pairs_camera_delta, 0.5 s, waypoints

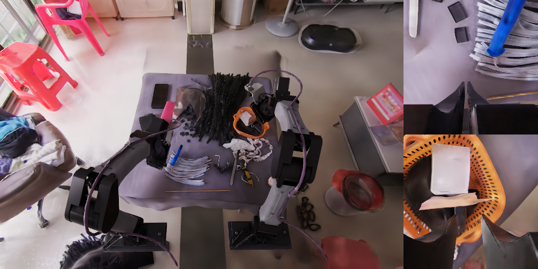R 260 -78 953, -22 -3 97, 78 -61 16, 29. L -170 131 887, 5 32 95, 98 18 -11, 3. Camera 886, -1 -51 -86

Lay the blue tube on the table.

R: position x=+0 y=+0 z=+0 grip=-1 | L: position x=+59 y=-82 z=+14 rotation rx=-6.1 ry=+2.9 rz=+7.7 grip=+31
